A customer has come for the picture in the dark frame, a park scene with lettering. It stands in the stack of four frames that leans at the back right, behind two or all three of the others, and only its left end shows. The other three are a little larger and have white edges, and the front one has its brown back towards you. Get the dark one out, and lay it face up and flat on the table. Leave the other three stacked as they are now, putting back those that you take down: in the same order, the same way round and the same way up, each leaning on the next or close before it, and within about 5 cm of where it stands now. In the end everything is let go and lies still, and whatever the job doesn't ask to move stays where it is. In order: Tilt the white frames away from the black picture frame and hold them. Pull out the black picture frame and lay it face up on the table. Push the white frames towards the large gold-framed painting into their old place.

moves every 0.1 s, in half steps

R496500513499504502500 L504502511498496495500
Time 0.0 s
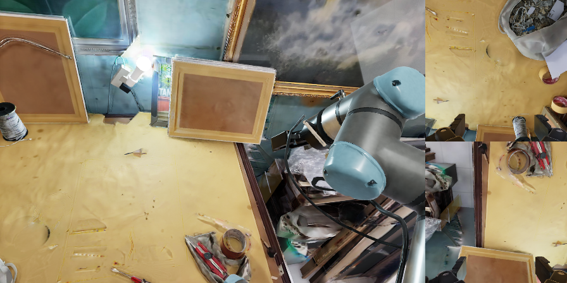C544 R560606363488587547403499477088 L385605323489587548403502474087

R490500524500508504500 L505506521496492489500
R478502558499520511500 L514514549494480477500
R467502589497532514500 L521520575490472466500
R452504628496546522500 L533530610485458450500
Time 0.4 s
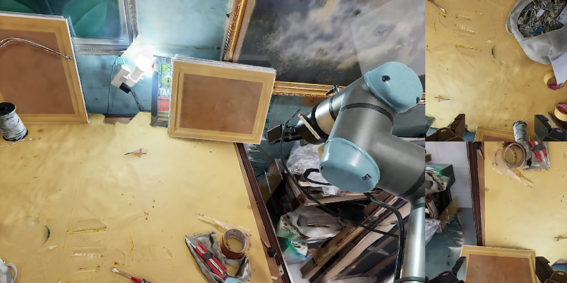C544 R558606369488587547401495484088 L387607328493589545406509468087

R441506658496556527500 L542538637482448437500
R431510680496564531500 L548544660479440429500
R425512695495568533500 L552550673477436424500
R420516701496570536500 L557554682475434420500
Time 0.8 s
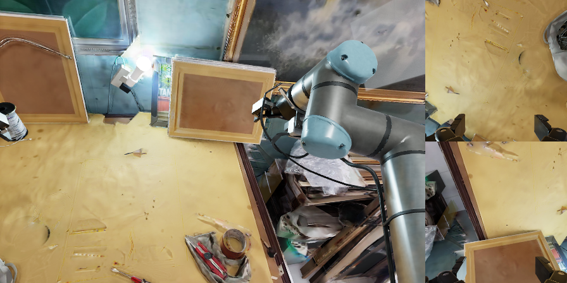C544 R551607389490587548402483509088 L392612345509592538421530446087

R418518705496572536500 L559556688476432419500
R418522705496572536500 L563558692474432418500
R418524705496572536500 L565560693474432418500
R420526706496572536500 L567562694476432419500
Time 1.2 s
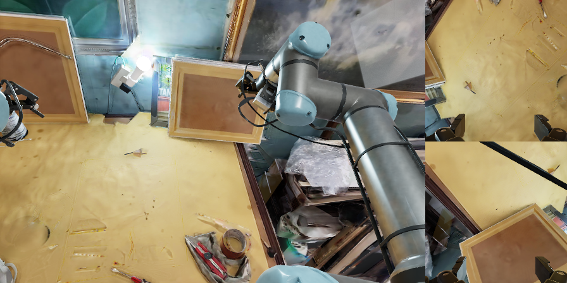C544 R542609413491587549413470538088 L400619368530589534453545424087

R420528706496572536500 L569562695476432419500
R420532706494572535500 L570564696477434421500
R420534706494572535500 L571564694477436421500
R421536704494572535500 L573564695477436421500
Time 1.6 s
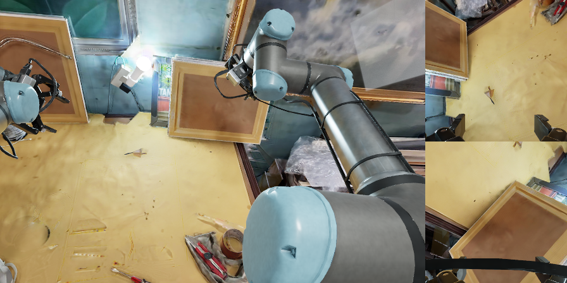C544 R534612435493587549430460560088 L407625389547581536487546412087

R421538704494572535500 L574566693476438423500
R420542701494572535500 L575566691477438424500
R420544701496572536500 L577568690477440426500
R424546694495570533500 L578568689478442427500
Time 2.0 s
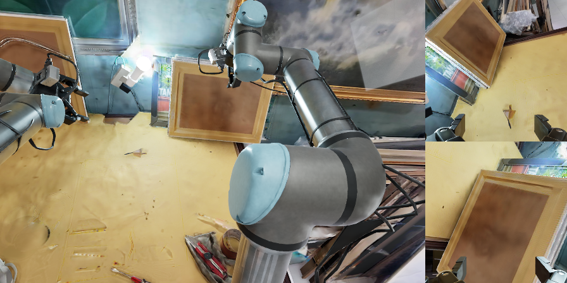C544 R524617463495587549461453579088 L417634415561566545529534411087

R428546685495566533500 L579568687478442427500
R437542663496556527500 L574564671479448434500
R444538640497546523500 L568560656481452439500
R456532606496532516500 L555548623486462453500
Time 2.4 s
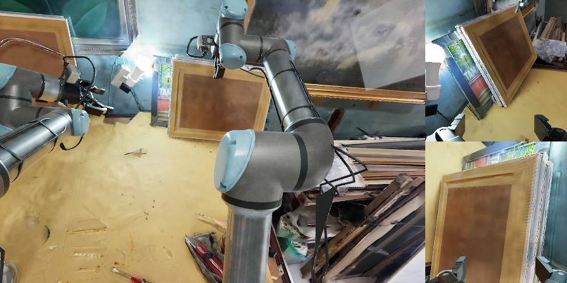C544 R516621483497587549488451587088 L426641436566552554556514418087

R467526580497520510500 L542538595489472463500
R479518552499510506500 L530524562492482476500
R488512530 L518516536496490485500
R492508516 L511508519497494492500
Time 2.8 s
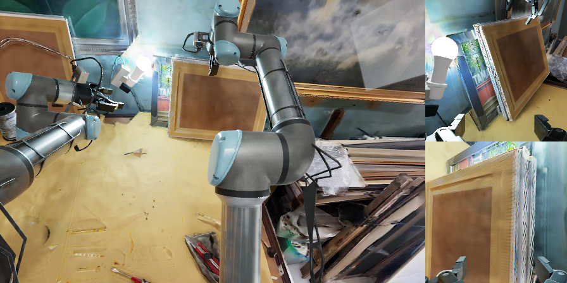C544 R513624491497587548495452587088 L430645445567546559564504424087

R496506507 L506506510
R496504503 L502504505
R497504501 L501502503
hold
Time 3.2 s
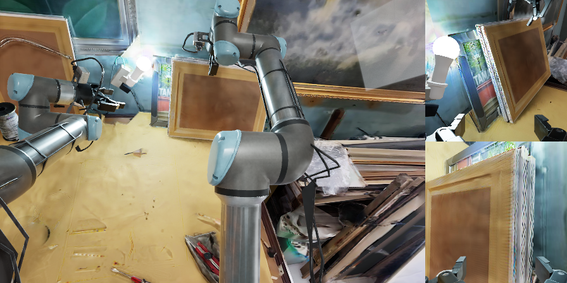C544 R513624491497587548495451587088 L430645446567545559565503424087

hold
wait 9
R500502504
R499506511
R500516522501502498500
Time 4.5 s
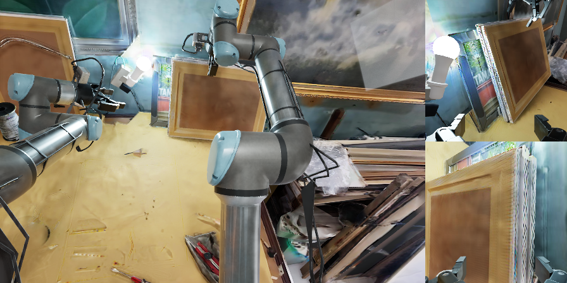C544 R512625492497587548495452587088 L430645446567545559565503424087

R498522530
R499530538
R499534542503504499500
R500536540
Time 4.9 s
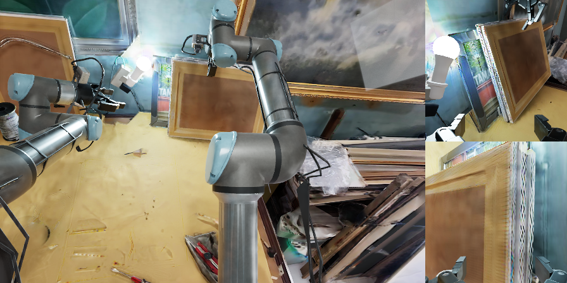C544 R512628496498587549495451587088 L430645446567545559565503424087

R499536538
R498534530
R499530524
R499526515
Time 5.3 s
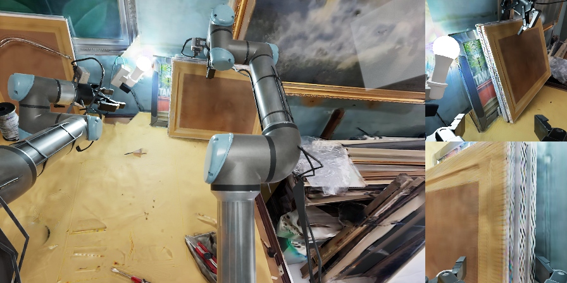C544 R512633500498587549496451587088 L430645446567545559565503424087

R501522507
R501516498
R501516489
R503502472
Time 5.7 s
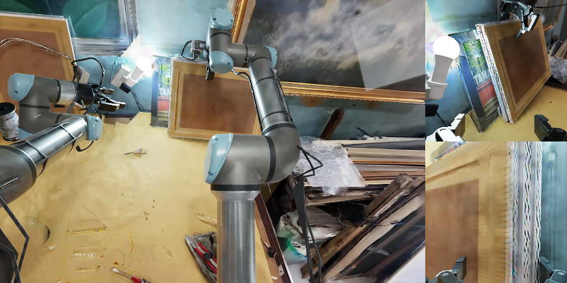C544 R512635500498587550496450587088 L430645446567545559565503424087

R503494457
R503490435
R505486418
R505480395 L504506506
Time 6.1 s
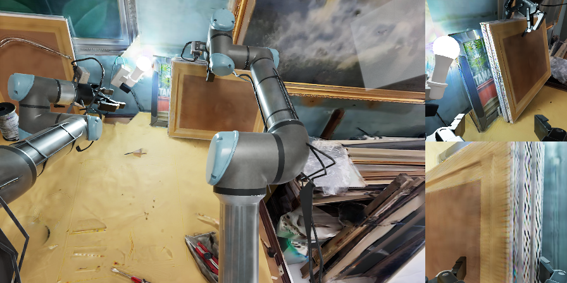C544 R512633494498586550496450586088 L430645446567545559565503424087

R508474377 L508512511
R508478363498500499486 L516530526501498503500
R509482352498500499486 L525544539
R509490348500500500477 L536562558500496504500
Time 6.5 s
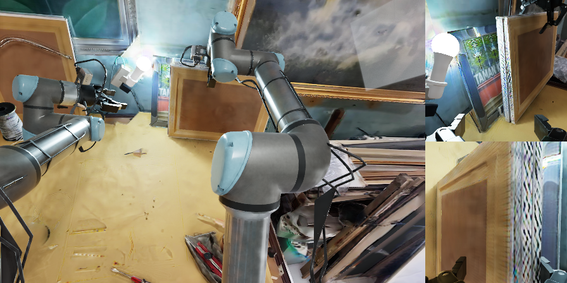C544 R513632481498587549496451587088 L431647448566546559566503425087

R508496345500500500477 L544576573501494507500
R509504343500500500485 L552586584501492507500
R508502345500500500488 L557590593500492509500
R508506345503500499490 L561590597500492509500
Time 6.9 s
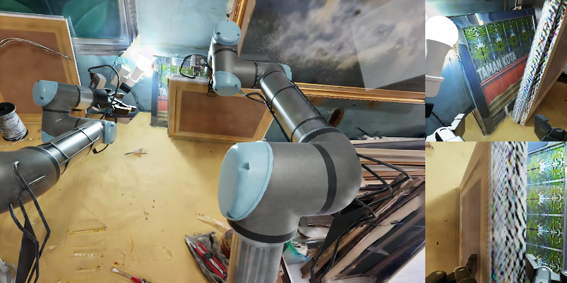C544 R514632460498587549496451587064 L437658458563548561568506427087

R508510345503500499491 L562588600500492509500
R509516348503500499490 L566586602500492509500
R508524350502500501491 L566584604499492506500
R507528360506500501491 L564576596500494504500
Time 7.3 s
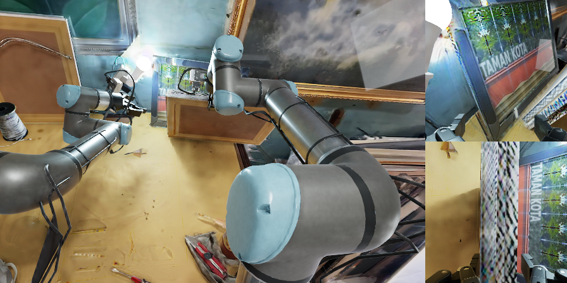C544 R514634444498587549496451587057 L444667469560549563569508429087

R506530371513500500492 L558568589
R506528394520500501460 L547552572
R504528411524500501460 L537540556
R504522433521500502460 L524526537
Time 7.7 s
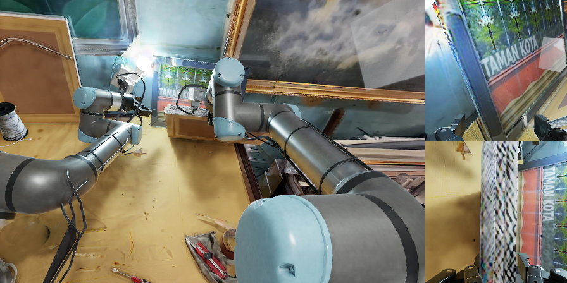C544 R515639428498584554496446584046 L451674480558550564571509430087

R504516451518500500460 L514516521
R504508469513500500460 L508510511
R503500481509500500460 L504506504
R502494492506500501460 L504504502
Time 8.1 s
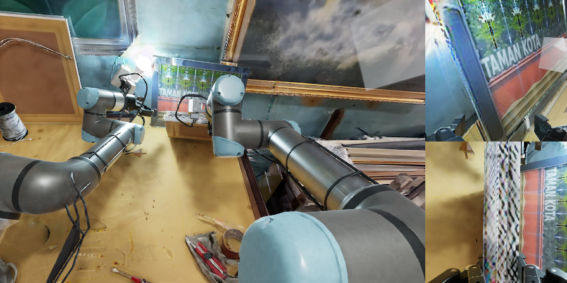C544 R515642423498581558496442581042 L452676481558550564571509430087

R502490496 L502504501
R501488498
R502488501
R502488501
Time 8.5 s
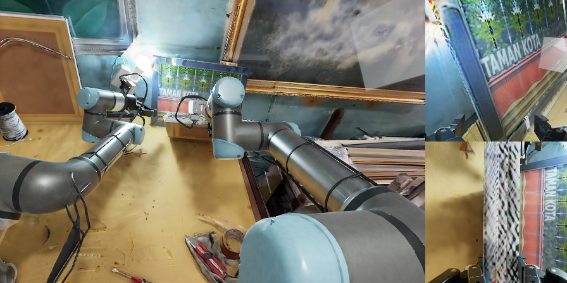C544 R515642423497581559496441581042 L452676482558550564571509430087

R501488503
R501488503
R501488503
R501488503
R501486503
R501488503
R501488503 L505504507
R499488502 L509508513
R499490502 L521518530497500501500
R499490502 L531526545
R499490502 L541522561
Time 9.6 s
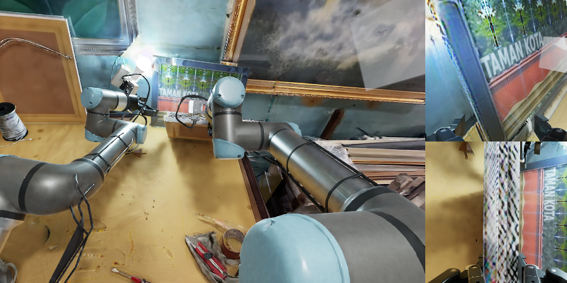C544 R515642423497581559496441581042 L454677484558550564571508430087

R500490500 L549514571
R500490500 L551506568
R499492502 L550500561
R499492502 L544498533503504499500
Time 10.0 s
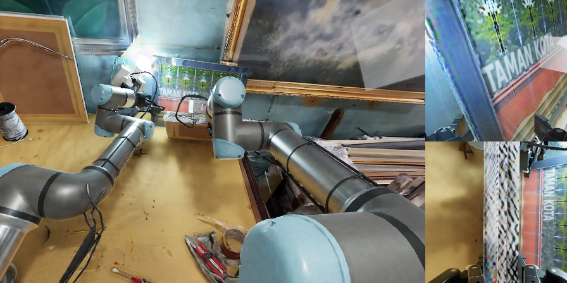C544 R515642423497581559496441580042 L460679493558551564571508430087

R499494502 L536498509504506500500
R499494502 L528496485508512497500
R499494502 L521494470511518496500
R499494502 L512480459514526494500
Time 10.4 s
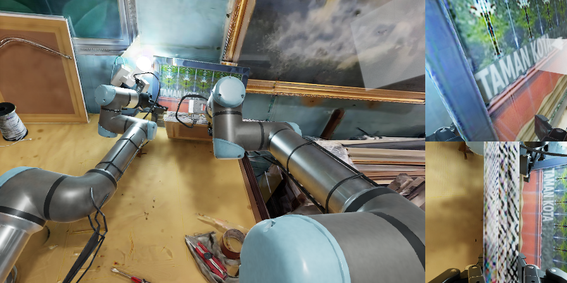C544 R515642423497580559496441580042 L464679493561549563568509427088

R499494502 L501464453519532494500
R500496500 L490442453521536493482
L485426454521538493482
L484414452522540495467
